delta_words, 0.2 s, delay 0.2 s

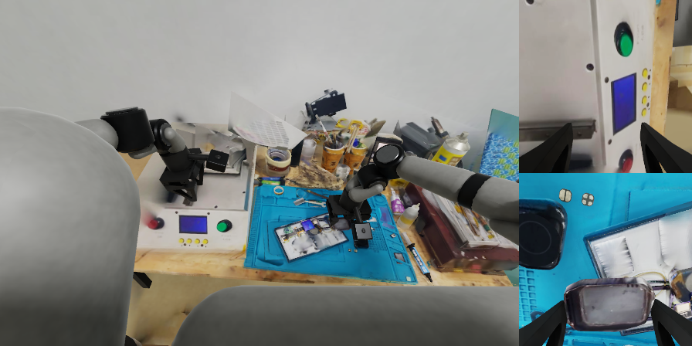R 247 605 389, 1 100 0, -100 1 -6, 60. L -160 442 377, 18 98 -1, -10 0 -100, 50. Base. Camera 652, 0 71 70, 100 0 0

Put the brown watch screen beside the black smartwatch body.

R right 57 down 11 away 22 cw 9 tipright 1 close 4 L right 0 tipaway 0 open 1 B500500500
